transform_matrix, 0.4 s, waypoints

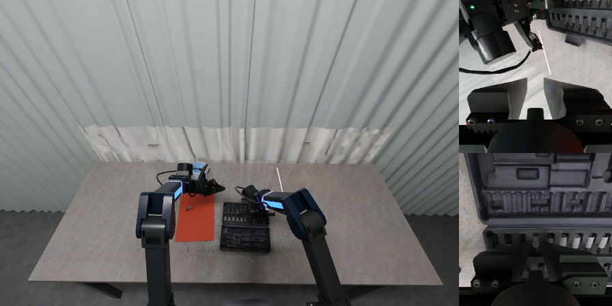R 391 -70 32, 12 -1 -99, 9 100 0, 19. L 456 83 204, 17 -87 -47, 30 50 -81, 22. Camera -56 67 1016, 67 -2 -74, -3 -100 0
right matrix: -0.989 0.092 0.120 0.391 0.091 0.996 -0.008 -0.070 -0.120 0.003 -0.993 0.032; gripper: 0.019
left matrix: -0.939 0.296 0.175 0.456 -0.004 0.500 -0.866 0.083 -0.344 -0.814 -0.468 0.204; gripper: 0.022

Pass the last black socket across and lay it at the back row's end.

right matrix: -0.988 0.107 0.115 0.391 0.106 0.994 -0.008 -0.072 -0.115 0.004 -0.993 0.052; gripper: 0.016
left matrix: -0.939 0.297 0.176 0.456 -0.004 0.500 -0.866 0.083 -0.345 -0.814 -0.468 0.204
